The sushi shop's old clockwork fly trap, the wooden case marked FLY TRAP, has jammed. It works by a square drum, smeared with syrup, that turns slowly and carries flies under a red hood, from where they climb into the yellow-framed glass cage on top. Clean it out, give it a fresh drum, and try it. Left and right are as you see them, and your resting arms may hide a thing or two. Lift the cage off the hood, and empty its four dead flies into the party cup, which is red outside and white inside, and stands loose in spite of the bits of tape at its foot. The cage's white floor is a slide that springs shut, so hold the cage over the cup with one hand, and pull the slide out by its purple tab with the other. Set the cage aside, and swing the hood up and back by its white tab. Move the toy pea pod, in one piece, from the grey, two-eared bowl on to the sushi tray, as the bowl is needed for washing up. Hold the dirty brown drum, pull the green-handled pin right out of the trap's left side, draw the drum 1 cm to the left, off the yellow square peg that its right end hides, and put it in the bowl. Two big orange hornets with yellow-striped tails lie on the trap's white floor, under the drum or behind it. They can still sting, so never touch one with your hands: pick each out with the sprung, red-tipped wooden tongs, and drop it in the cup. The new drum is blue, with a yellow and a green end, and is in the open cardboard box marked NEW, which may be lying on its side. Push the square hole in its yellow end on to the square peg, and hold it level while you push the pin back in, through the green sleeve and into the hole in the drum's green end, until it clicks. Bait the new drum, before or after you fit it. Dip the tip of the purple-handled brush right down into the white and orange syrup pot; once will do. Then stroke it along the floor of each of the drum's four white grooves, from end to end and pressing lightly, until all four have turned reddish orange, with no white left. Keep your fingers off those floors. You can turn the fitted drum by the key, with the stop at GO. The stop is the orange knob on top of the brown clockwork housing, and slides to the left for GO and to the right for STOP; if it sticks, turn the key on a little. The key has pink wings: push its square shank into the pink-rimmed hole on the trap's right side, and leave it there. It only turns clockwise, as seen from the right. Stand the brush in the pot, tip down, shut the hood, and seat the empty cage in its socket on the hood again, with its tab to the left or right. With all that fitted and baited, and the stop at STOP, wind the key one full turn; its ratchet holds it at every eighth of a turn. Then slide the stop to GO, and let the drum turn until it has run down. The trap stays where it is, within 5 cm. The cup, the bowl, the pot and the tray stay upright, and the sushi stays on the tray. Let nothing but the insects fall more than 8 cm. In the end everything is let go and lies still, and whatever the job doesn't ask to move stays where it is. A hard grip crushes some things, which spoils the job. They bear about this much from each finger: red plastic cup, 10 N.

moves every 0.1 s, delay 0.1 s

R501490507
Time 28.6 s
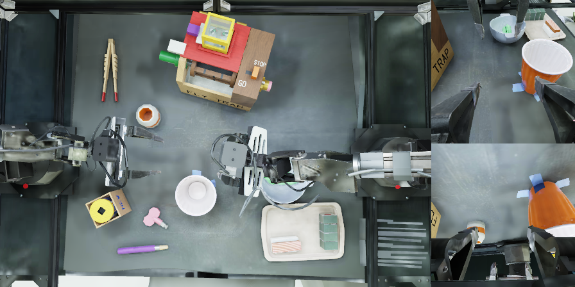C586 R501702252433574506485494401064 L467695253593537492493495400064

R501479514
R501463527501502502500
R499448534500504504500
R499444541500504504500
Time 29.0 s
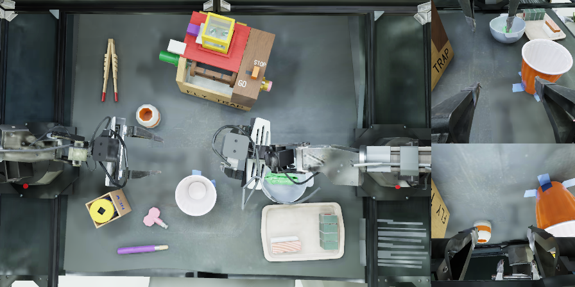C586 R503696260435576507484496401064 L467695253593537492493495400064

R500443543500504504500
R501445547500504504500
R501447548501503504500
R501456546501503504500
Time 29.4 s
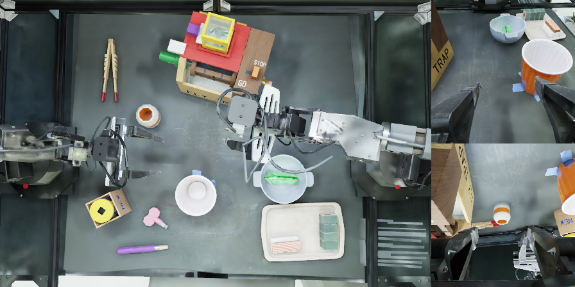C586 R505680276435575510480496402064 L467695253593537492493495400064

R500462541501503504500
R500467538501503504500
R499475524501501504500
R499481526501501503500
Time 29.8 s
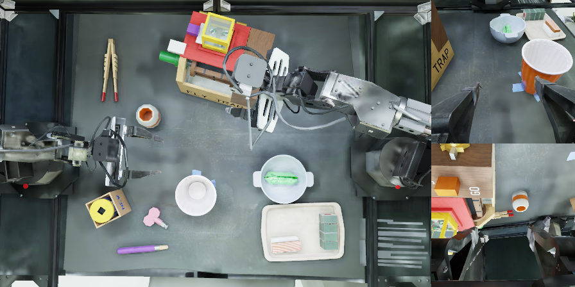C586 R507672289434574514476497403064 L467695253593537492493495400064

R499484531501501503500
R500483540502502503500
R500486529501502503500
R499491528501502502500
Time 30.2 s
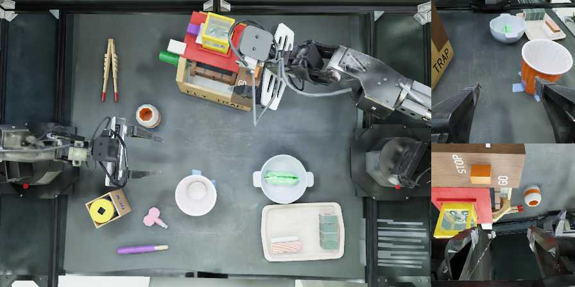C586 R508669299433573515475497403064 L467695253593537492493495400064

R498493528501502502500
R499494531502502502500
R500492529502502503500
R498492519501501503500
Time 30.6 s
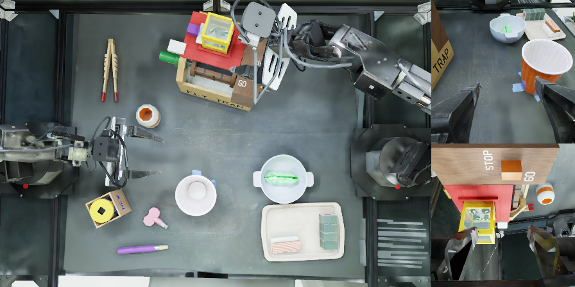C586 R509669309434573518472498404064 L467695253593537492493495400064

R497495514
R497495512
R497495512502500502500
R498495512502501502500
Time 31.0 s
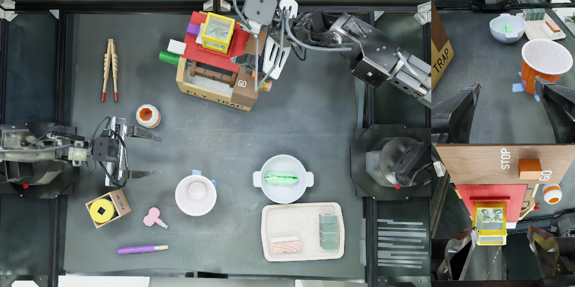C586 R509670313433572518472498404064 L467695253593537492493495400064

R497495510
R497494510502500503500
R497495511502500503500
R497494510
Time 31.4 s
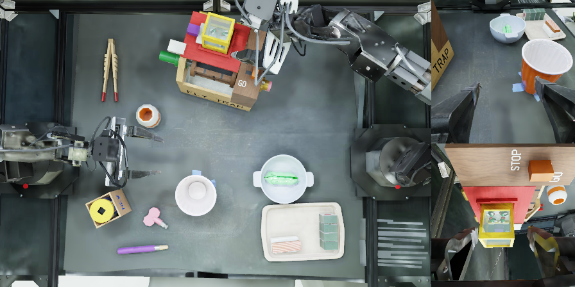C586 R509672316433572518471498404064 L467695253593537492493495400064

R497493507
R497492504
R496491503
R496491503
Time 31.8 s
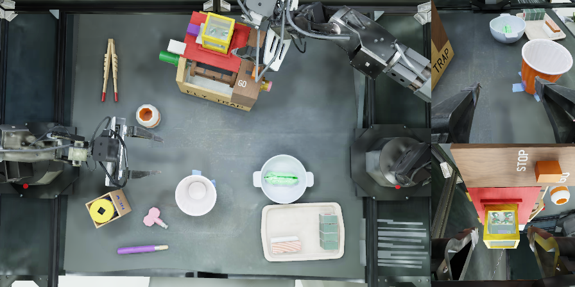C586 R509672317433572519471498404064 L467695253593537492493496400064

R496491503
R497493502
R498496501
hold
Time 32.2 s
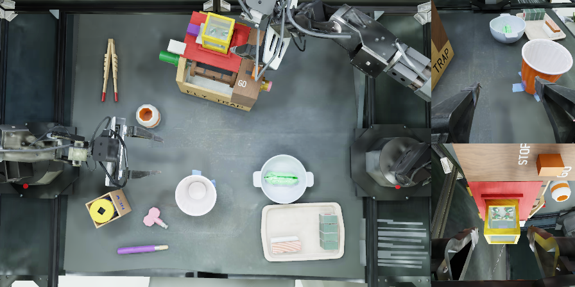C586 R509670318432571519471499404064 L467695253593537492493496400064

hold
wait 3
R494506502
R487512504
R484517505
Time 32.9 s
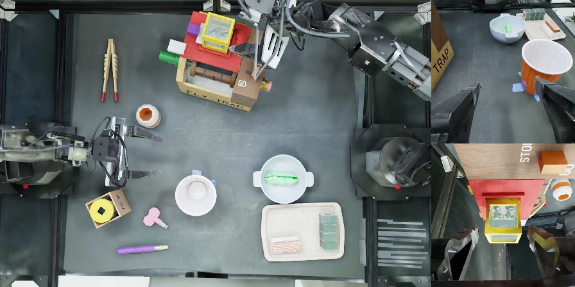C586 R507672319432570520470499404064 L467695253593537492493496400064

R484515503
R485512500
R490507498
R491505498
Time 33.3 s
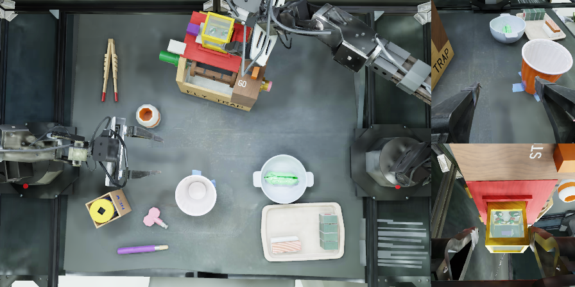C586 R503676321432570520470499405064 L467695253593537492493496400064

R492506498
R491506498
R492505499
R492506498
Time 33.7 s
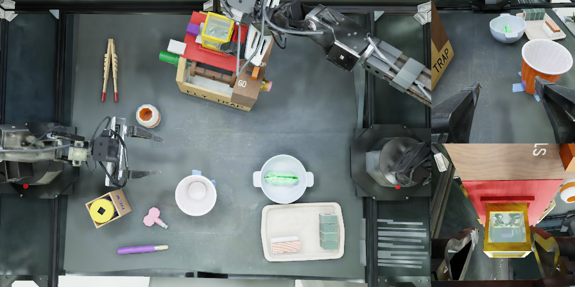C586 R501678322432570520470499405064 L467695253593537492493496400064

R492505499
R494504498
R496501497
R497500497
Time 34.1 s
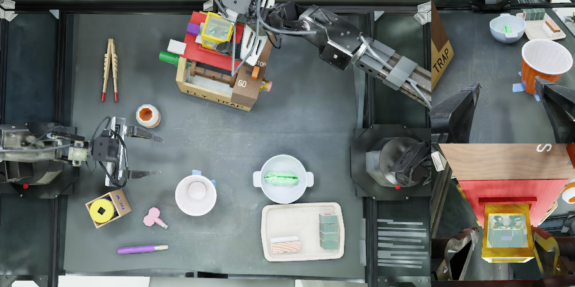C586 R499680322432570520470499404065 L467695253593537492493496400064

R498500497
R498500497
R499500497
R500500498
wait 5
R500500500500500500476 L498500490501503500480
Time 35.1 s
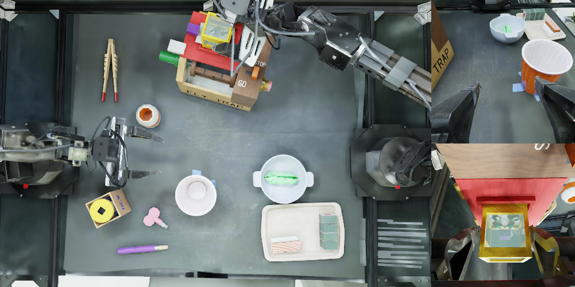C586 R499680322432570520471499404065 L467695253593537492493496400064

R500500500500500500476 L497499481502507500480
R500500500500500500485 L495498468502511499489
R502500502500501500489 L493498462502513499500
R502488501500501500489 L493498462502513499500
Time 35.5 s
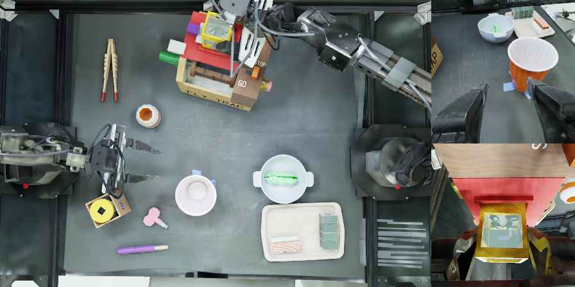C586 R498680321432570519471499404052 L466695244591537483482499402045

R502478499500501500489 L494498466502512499500
R505472486 L496499480501507500500
R509469474 L498499492501503500500
R509472467
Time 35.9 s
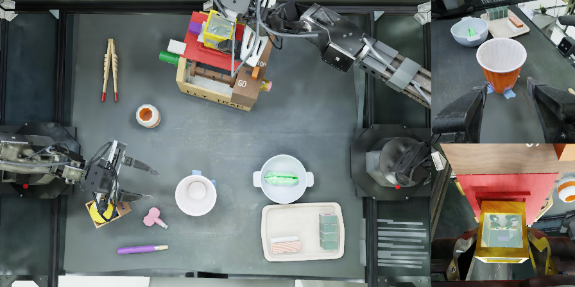C586 R500674319433571521470499405052 L464695236589537474471501404045

R510481461
R511486459
R512487458
R508492470
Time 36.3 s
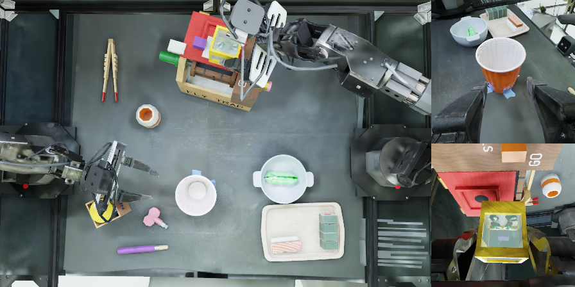C586 R503668307432570520470499405052 L464695236589537474471501404045

R507494470
R509496467
R509494459
R505495468
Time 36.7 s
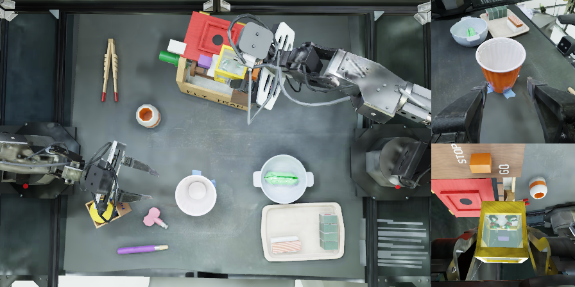C586 R506665294432570520470498405052 L464695236589537474471501404045

R504499469
R504501467
R503501459
R502501468
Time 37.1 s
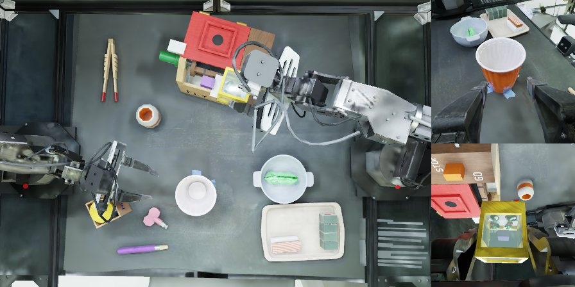C586 R507664283432570520469498405052 L464695236589537474471501404045

R500504470
R498507469
R496509460
R497507469
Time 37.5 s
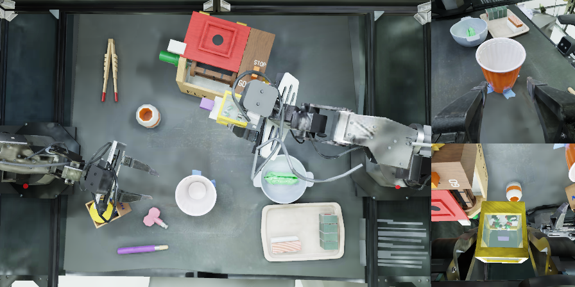C586 R506666272432570520469497405052 L464695236589537474471501404045

R495510472
R492514472
R488517464
R491517471501498498490
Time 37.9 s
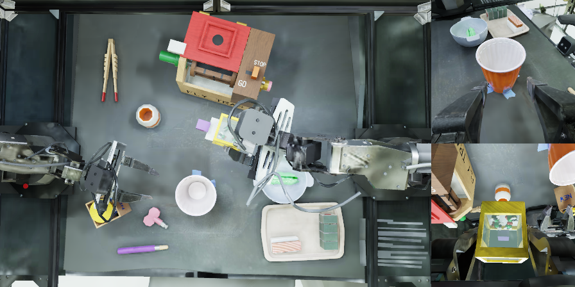C586 R504668261431570520469497405052 L464695236589537474471501404045

R489518474501498498490
R486520474
R482521467
R486514473
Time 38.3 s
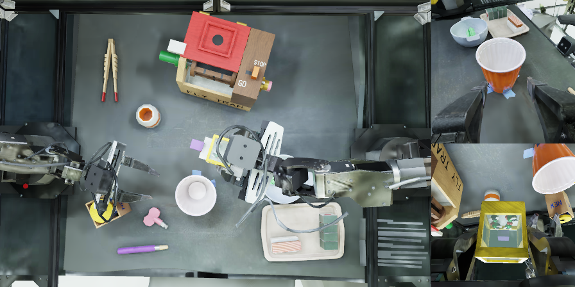C586 R501673254432571520469497405052 L464695236589537474471501404045

R484513475
R481515475
R478518469
R484513475
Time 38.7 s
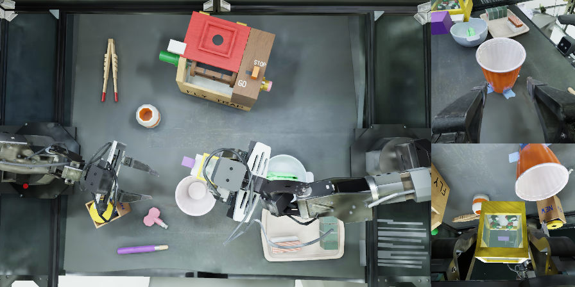C586 R495680244433571520469497405052 L464695236589537474471501404045

R484512477
R484511481
R483513480
R486510481
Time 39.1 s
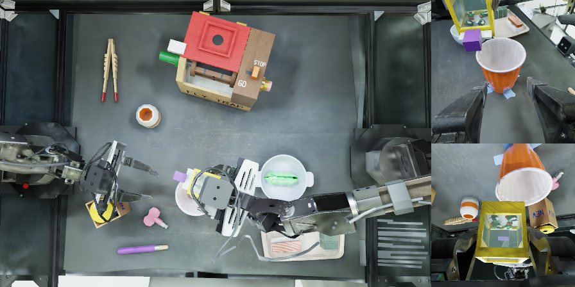C586 R491684238433571520470497405052 L464695236589537474471501404045

R488508485
R491508490
R493507494
R494508494
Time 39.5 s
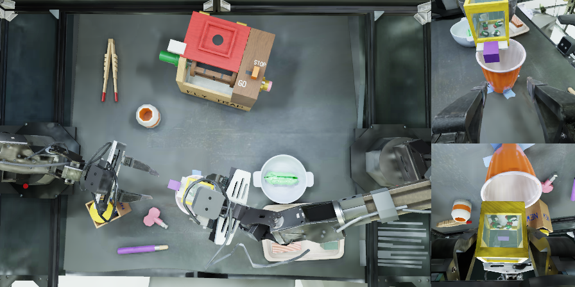C586 R488687234433571520470498405052 L464695236589537474471501404045

R495507495
R496507495
R496508495
R497507495
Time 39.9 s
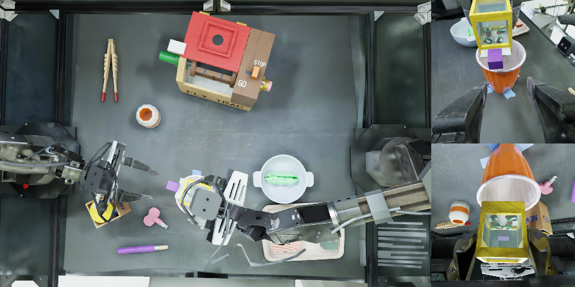C586 R486690233432571520470497405052 L464695236589537474471501404045

R498504496
R499502497
R500503498
R499502498
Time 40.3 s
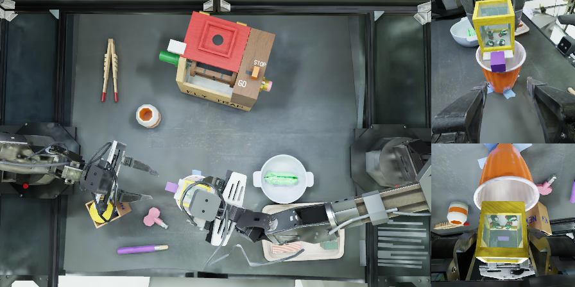C586 R486691232432571519470497405052 L464695236589537474471501404045

R499502498
R500501498
hold
hold
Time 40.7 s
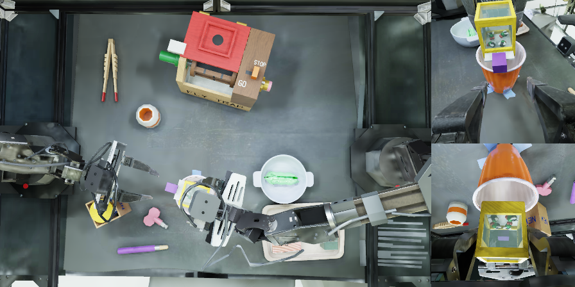C586 R486691232432571520471498404052 L464695236589537474471501404045

hold
hold
L509502499
L516501498
L518502498
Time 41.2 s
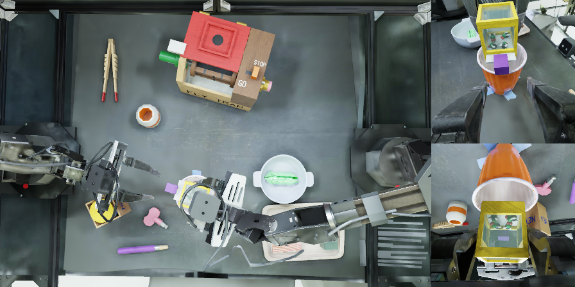C586 R486691232432571520471498404052 L467694236589537474472501404045

L512502498
L510503497
L509503497
L510502497
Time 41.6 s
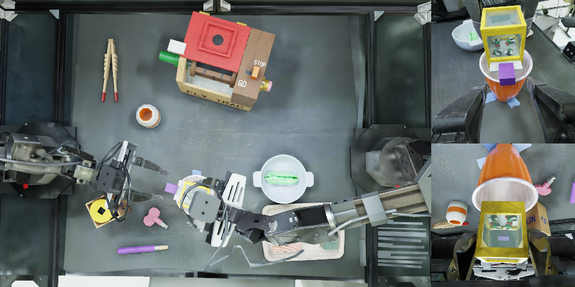C586 R486691232432571520471498404052 L471695236589537474472501404045

L509502497
L508502497
L508502497
L508501497
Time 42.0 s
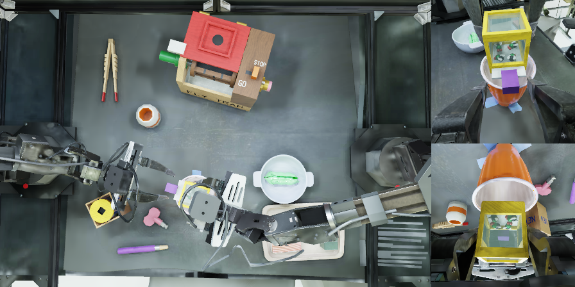C586 R486691232432571520471498404052 L474695236589537474472501404045

L505502498
L502502497
L500502498
L500501498
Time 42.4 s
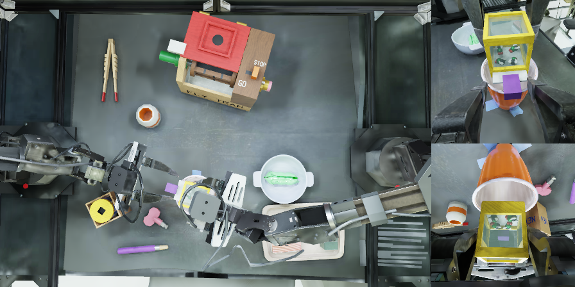C586 R486691232432571520471498404052 L475695235589537474472501404045

L499501498
L499501498
L499501498
L499501498
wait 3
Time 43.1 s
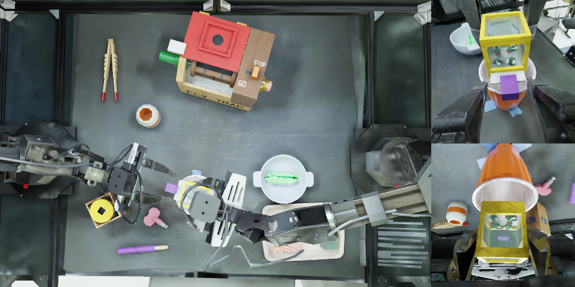C586 R486691232432571520471498404052 L475695235589537474471501404045

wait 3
L500501500500500500463
L500500500500500500463
L500500500499500500477
L500500500500500500490
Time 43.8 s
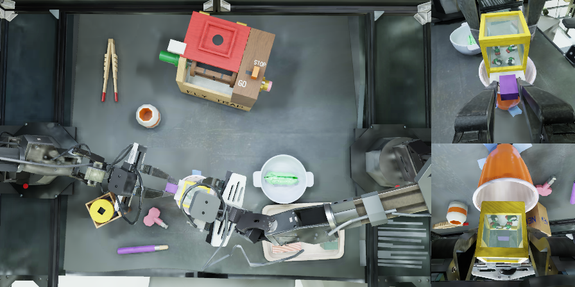C586 R486691232432571520470498405052 L475695235589537474471501404019

L500500501500500500490
L500500500499500500490
hold
hold
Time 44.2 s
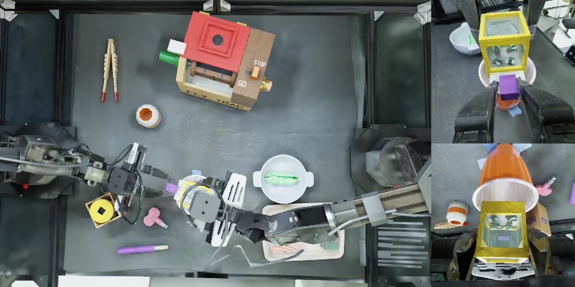C586 R486691232432571520470498405052 L475695235589537474471501404019

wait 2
L492501503
L484501505
L478500507
L476501508
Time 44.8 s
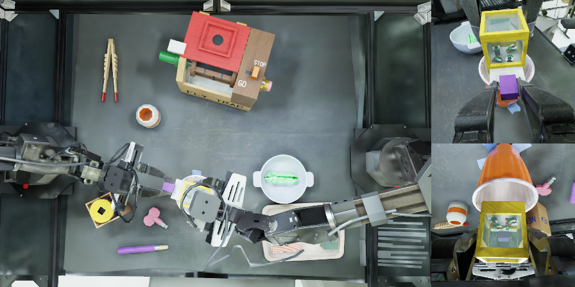C586 R486691232432571520470498405052 L472695235589537473471500404019

L476501507
L476502508
L484501505
L491502503
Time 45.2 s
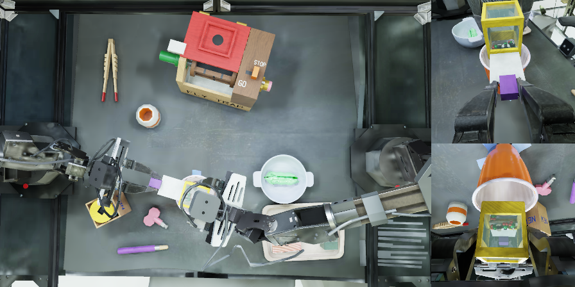C586 R486691232432571520470498405052 L465695238589536473471500404019

L496502502
L498502502
L498501501
L498502501
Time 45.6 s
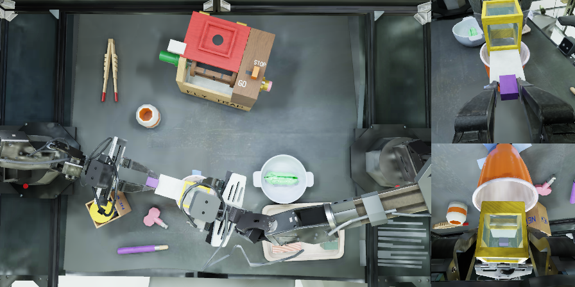C586 R486691232432571520470498405052 L464695238589536473471500404019

L506501499
L514501496
L519500495
L519501495
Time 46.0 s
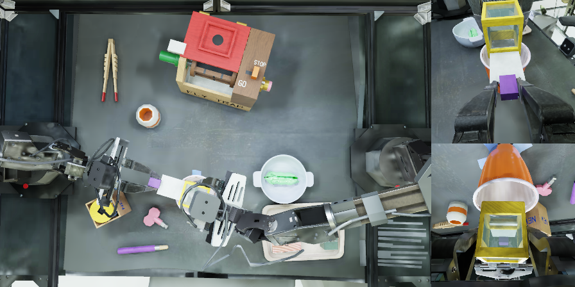C586 R486691232432571520470498404052 L467695237589536473471500404019

L516500495
L511500497
L509501497
L510500497
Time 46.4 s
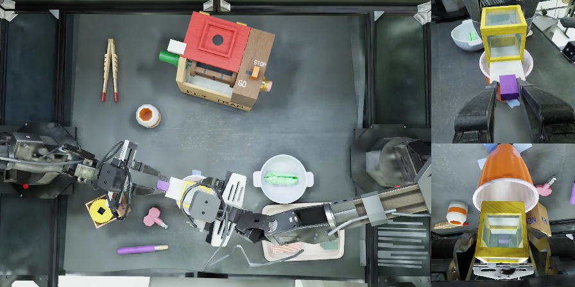C586 R486691232432571520470498405052 L470695236589536473471500404019

L510500497
L510500497
L510500496
L509500497
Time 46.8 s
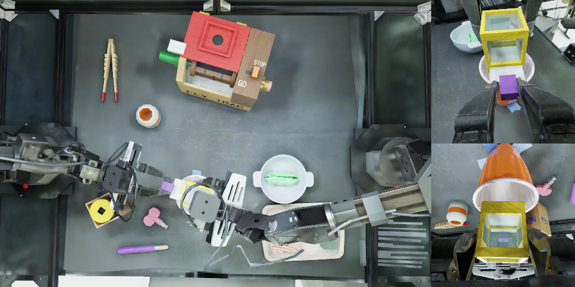C586 R486691232432571520470498405052 L473695235589537473471500404019

L506500498
L503501499
L502500499
L502500499
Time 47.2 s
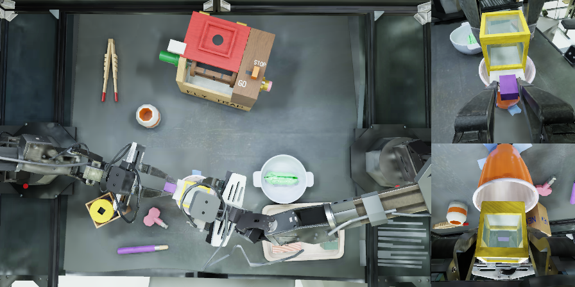C586 R486691232432571520470498405052 L474695235589537474472500404019

L502500499
L502500500
hold
hold
hold
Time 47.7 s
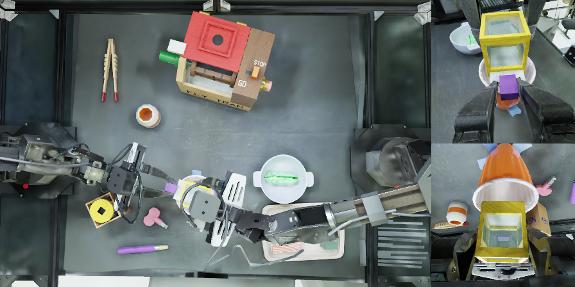C586 R486691232432571520470498405052 L475695235589537474472500404019

hold
L500501500501500500514
L500500500501500500511
L500500500500500500508
hold
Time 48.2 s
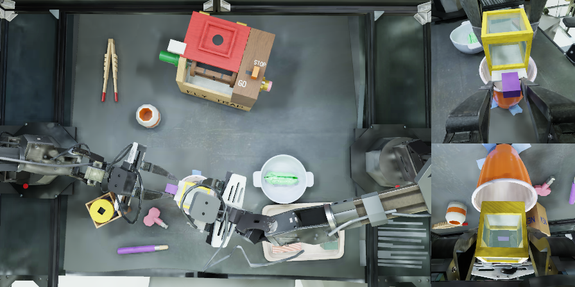C586 R486691231432571519471498404052 L475696235589538474472501404029

R499500502 L500498499
R499500502
R499500502 L488499503
R499500502 L477499507
R499500502 L475495520505501498500
L479491531511502496500
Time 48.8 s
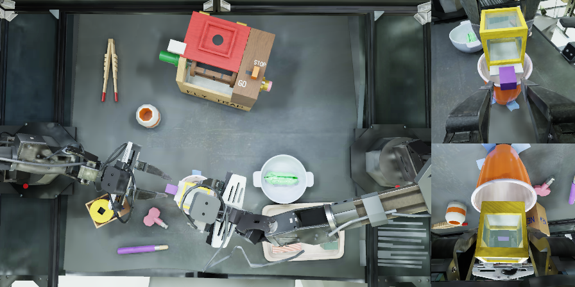C586 R486691231432571519471498404052 L471695236589537473470501404029

R501492509 L487488540517503493500
R503484517 L492489541519504493500
R502483517 L496494528513503496500
R505484527 L499493525512503496500
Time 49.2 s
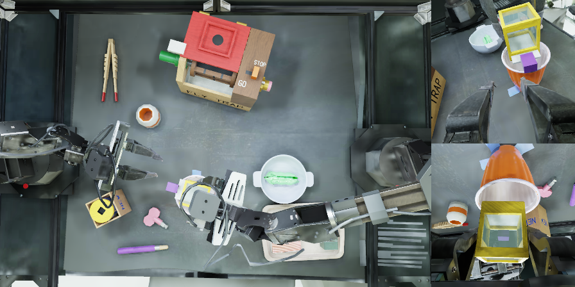C586 R486690233433571519472499404052 L467691248591535476468520407029

R507487534 L500491525513504495500
R508488538 L501491529513503494500
R508500539 L501492530513503494500
R508511536 L501492529513503494500
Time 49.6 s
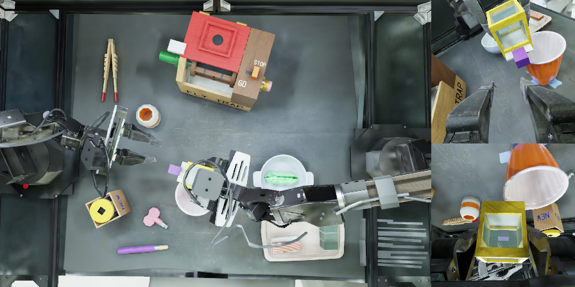C586 R488688244433571520471499404052 L467688256591532476465535413029

R508518534 L500493530513503495500
R508524532 L500493531513503495500
R507528529 L501494531513502495500
R506530525 L500495531513502494500
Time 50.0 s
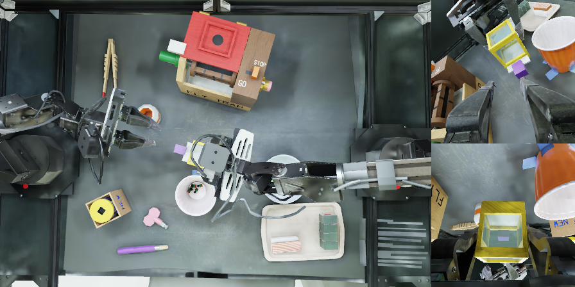C586 R491695256432570520471498404052 L467686267592530476463553424029

R505523516 L500497521508501496500
R505527515 L500496523508501496500
R505533515 L501496525510502495500
R506539518 L500496530511502495500
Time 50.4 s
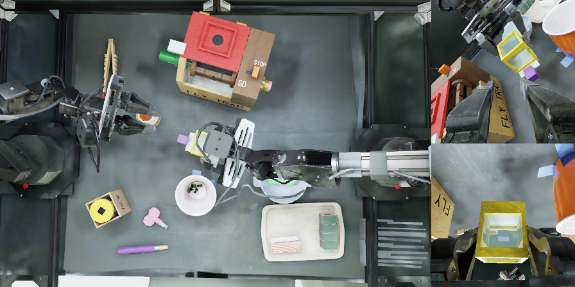C586 R491703261431570519471498404052 L467685273593528476464563431029

R506540516 L500496536514503494500
R505540511 L500496541517504492500
R504539505503498498490 L500497545519504491500
R504537502504497498490 L499498545518504491500
